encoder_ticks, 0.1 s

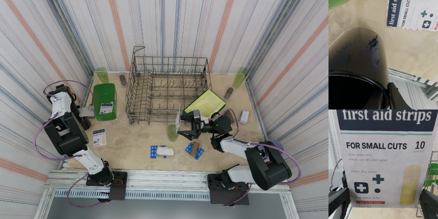R joints 25 77 21 70 -65 14, 198 -49 252, 0 99 11, 100 0 -2, 74. L joints 30 100 80 -70 -7 97, 262 485 122, -6 11 -99, -92 -40 1, 8. Camera -165 10 952, 54 1 -84, 2 -100 0
2332,2920,2284,2847,1306,2213,74,2393,3187,2955,1257,1972,3156,8

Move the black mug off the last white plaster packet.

2332,2920,2284,2847,1306,2213,69,2371,3280,3083,1210,1970,3103,0
